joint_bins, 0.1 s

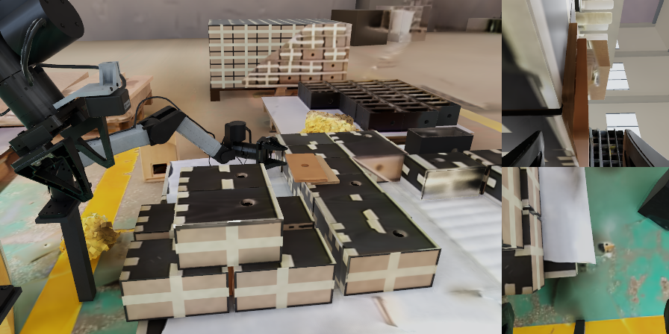R joints -13 76 99 -84 -6 -11, 273 -275 407, 48 -1 -88, -2 -100 0, 98. L joints 29 171 128 43 55 -89, 653 434 126, 90 -43 -1, 1 -1 100, 53. Camera 436 -736 613, 8 91 -41, 100 -9 0

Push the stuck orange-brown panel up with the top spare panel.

128 128 128 128 128 128 255 128 129 129 128 128 128 134
